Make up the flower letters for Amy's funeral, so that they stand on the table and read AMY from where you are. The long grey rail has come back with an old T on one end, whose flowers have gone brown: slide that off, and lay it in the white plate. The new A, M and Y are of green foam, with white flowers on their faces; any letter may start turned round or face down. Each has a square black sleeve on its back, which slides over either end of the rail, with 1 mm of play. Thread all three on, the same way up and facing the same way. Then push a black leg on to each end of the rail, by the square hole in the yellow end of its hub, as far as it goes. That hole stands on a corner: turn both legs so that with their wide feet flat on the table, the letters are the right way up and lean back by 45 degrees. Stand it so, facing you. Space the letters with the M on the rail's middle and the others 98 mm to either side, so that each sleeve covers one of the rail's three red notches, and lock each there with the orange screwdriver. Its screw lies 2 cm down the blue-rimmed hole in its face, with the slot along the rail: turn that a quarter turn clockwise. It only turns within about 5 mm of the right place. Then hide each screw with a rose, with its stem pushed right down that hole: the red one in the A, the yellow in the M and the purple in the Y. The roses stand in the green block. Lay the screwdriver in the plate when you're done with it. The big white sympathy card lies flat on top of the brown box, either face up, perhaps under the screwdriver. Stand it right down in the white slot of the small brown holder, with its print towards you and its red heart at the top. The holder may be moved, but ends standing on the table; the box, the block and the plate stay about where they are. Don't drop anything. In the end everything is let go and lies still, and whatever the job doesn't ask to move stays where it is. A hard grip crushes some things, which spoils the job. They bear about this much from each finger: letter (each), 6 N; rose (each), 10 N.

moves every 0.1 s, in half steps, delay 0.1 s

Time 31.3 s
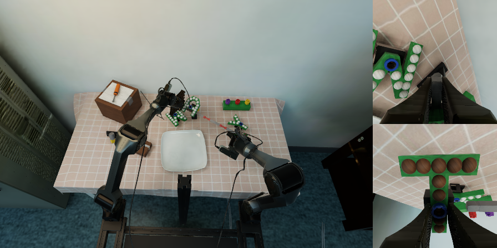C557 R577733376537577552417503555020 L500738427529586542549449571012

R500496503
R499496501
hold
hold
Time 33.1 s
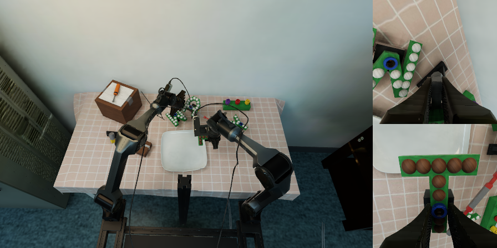C557 R531729366505598517506483598020 L500738427529586542549449571012

R430632426460550512500
R455620438470538506500
R471604451477528502500
R482578468486518502500
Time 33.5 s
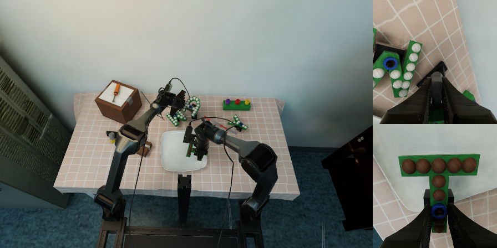C557 R524747356504600502525497597020 L500738427529586542549449571012

R488560478490512501500
R494538484493508501500
R496524487496504501500
R499520484494504500500
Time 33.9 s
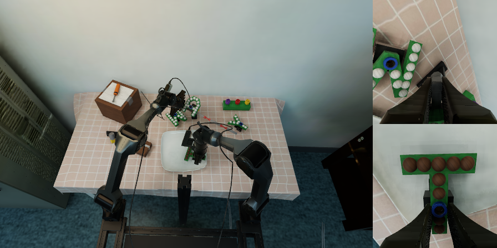C557 R523751356503600501527498596020 L500738427529586542549449571012

R499520484494504500500
R499518484493504498500
R501518483493504498500
R501516483493504498500
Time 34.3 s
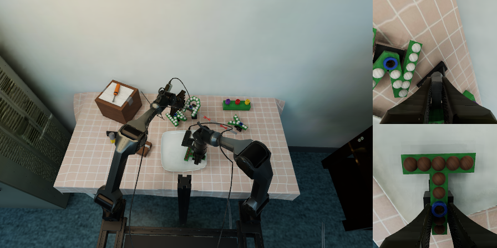C557 R523751356502600501528498596020 L500738427529586542549449571012

R499516484493502498500
R501512489
R501510489
R501510489
R501510489
R502510490
R502510490
R501510489
R501510489
R502510490
R502510490
R502510490
R502510490496500498522 L491488508503498497490
